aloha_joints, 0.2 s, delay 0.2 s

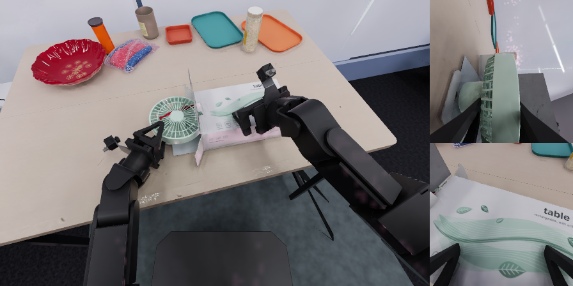R joints -18 25 39 -111 -28 -12 54, 549 -69 99, 68 44 -59, 54 -84 0, 99. L joints -13 1 7 105 87 2 -30, 501 170 66, 92 -39 -4, 1 -7 100, 40. Torso joints 80. Base. Camera 216 24 491, 50 1 -87, 0 -100 -1
[-0.228, 0.012, 0.130, 1.831, 1.515, 0.031, -0.530, 0.40, -0.319, 0.431, 0.682, -1.934, -0.487, -0.212, 0.950, 0.99, 0.080, 0.000, 0.000, 0.000]

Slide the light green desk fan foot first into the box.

[-0.212, 0.038, 0.039, 1.797, 1.512, 0.017, -0.443, 0.20, -0.310, 0.430, 0.690, -1.923, -0.480, -0.219, 0.960, 1.00, 0.080, 0.000, 0.000, 0.000]
